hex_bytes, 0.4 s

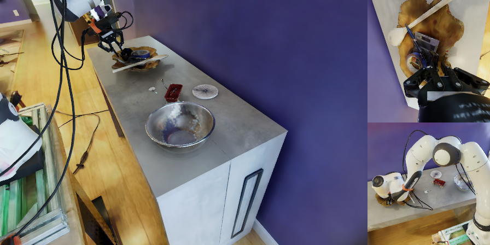R -341 364 994, 32 94 10, -88 34 -34, 27. Camera 439, -4 64 76, 100 6 0

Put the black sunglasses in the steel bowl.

8077FF870800800800AF1
